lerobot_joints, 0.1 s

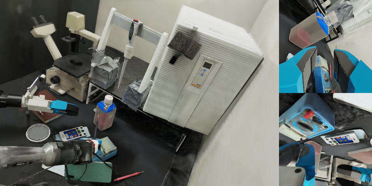R joints -30 52 -27 43 50 -125, 306 -254 103, 66 22 -72, -40 91 -10, 8. L joints -29 100 -34 21 -58 67, 376 -101 137, 60 -79 -10, -33 -37 87, 33. Camera -220 -494 806, 81 19 -56, 39 -88 28
{"right_j1.pos": -30.0, "right_j2.pos": 51.7, "right_j3.pos": -27.0, "right_j4.pos": 42.9, "right_j5.pos": 50.1, "right_j6.pos": -125.3, "right_grip.pos": 5, "left_j1.pos": -29.3, "left_j2.pos": 100.1, "left_j3.pos": -33.6, "left_j4.pos": 20.8, "left_j5.pos": -57.5, "left_j6.pos": 67.1, "left_grip.pos": 21}

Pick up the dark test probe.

{"right_j1.pos": -16.4, "right_j2.pos": 60.3, "right_j3.pos": -32.9, "right_j4.pos": 51.3, "right_j5.pos": 49.9, "right_j6.pos": -109.4, "right_grip.pos": 0, "left_j1.pos": -29.3, "left_j2.pos": 100.1, "left_j3.pos": -33.6, "left_j4.pos": 20.8, "left_j5.pos": -57.5, "left_j6.pos": 67.1, "left_grip.pos": 21}
